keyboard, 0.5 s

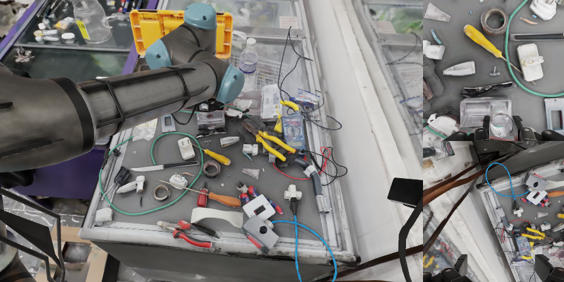R 292 341 126, 18 88 44, -92 -1 39, 88. L -23 662 583, 0 100 0, -99 0 -12, 32. Camera 768, 0 83 56, 100 0 0

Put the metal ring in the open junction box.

L> a2 f25 w7 x32
